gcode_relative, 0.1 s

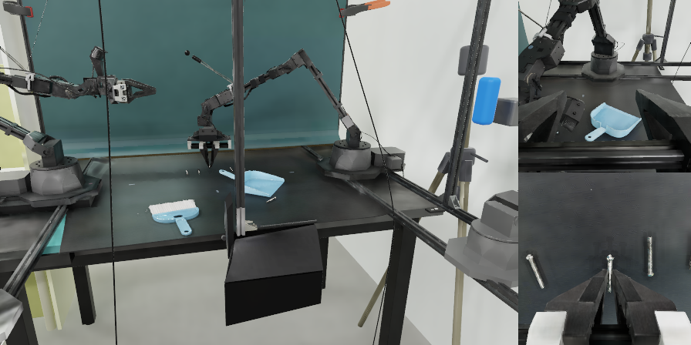R 160 6 29, 0 0 -100, 14 99 0, 3. L 0 179 308, 1 -100 0, -100 -1 3, 65. Camera -1128 133 425, 92 -22 -32, -23 -97 0

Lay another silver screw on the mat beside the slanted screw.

T1 G91 G1 X0.2 Y0.1 Z-1.4 A0.3 B0.1 C3.8 S1.4
